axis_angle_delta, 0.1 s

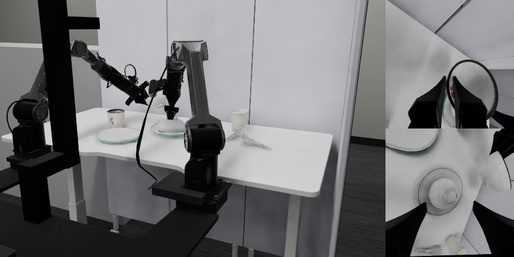R 446 30 112, 42 33 -85, 78 34 52, 99. L 564 204 97, 58 -53 -62, 10 -71 70, 13. Camera -818 -645 426, 88 40 -27, 42 -91 1

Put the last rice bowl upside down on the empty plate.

right position: 0.7 1.5 3.6; rotation: 0.63 0.24 -0.74 21.0; gripper: 10.0
left position: -2.3 -3.5 3.3; rotation: -0.85 0.48 0.22 22.5; gripper: 0.0
